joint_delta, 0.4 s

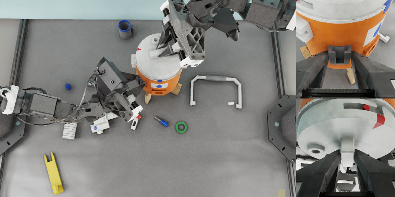R joints -24 3 7 22 60 127, 143 -39 234, -15 49 -86, -95 -31 -1, 14. L joints -4 3 37 93 38 -118, 94 21 146, 56 -67 -49, -77 -64 -1, 26. Camera -145 -12 810, 28 1 -96, 2 -100 0

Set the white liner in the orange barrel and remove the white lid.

R474543445550590331486 L500500500501501500496
